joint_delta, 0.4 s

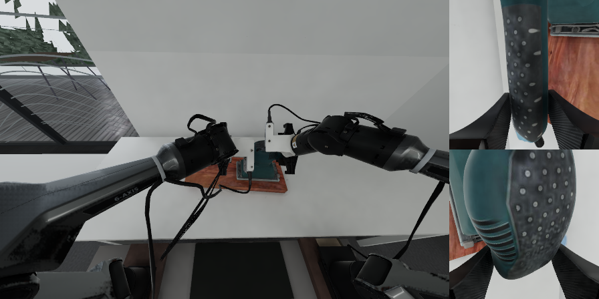R joints 31 85 -64 -20 47 -47, 342 -163 181, 54 1 -84, 84 -5 54, 62. L joints -48 93 -76 33 49 25, 345 47 189, 64 -7 -76, -77 0 -64, 37. Camera 32 55 526, 68 -3 -73, -2 -100 2

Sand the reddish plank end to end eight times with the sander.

R441469533558471414462 L470547438548568462463
